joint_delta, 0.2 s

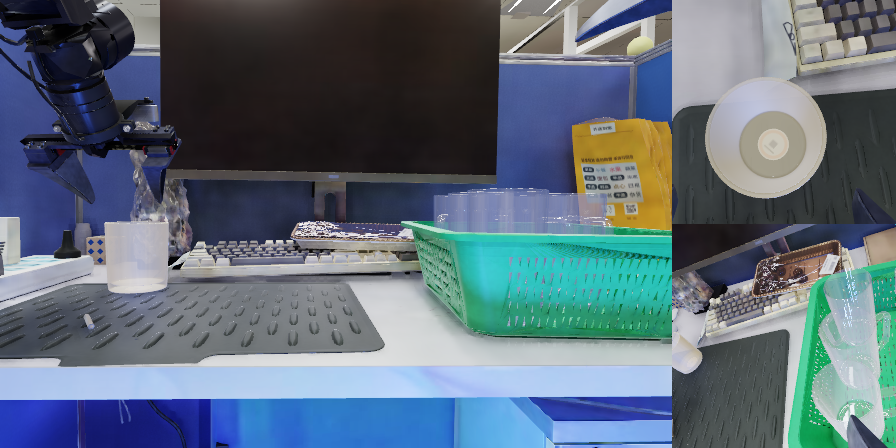R joints 29 53 54 -23 9 31, 308 -161 284, 86 31 -41, 12 -90 -42, 88. L joints -5 106 87 -30 -4 -3, 499 267 131, 62 -2 -78, -2 -100 1, 87. Camera -29 -2 119, 100 0 -4, 0 -100 1

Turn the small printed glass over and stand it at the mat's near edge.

L502515504511500502501
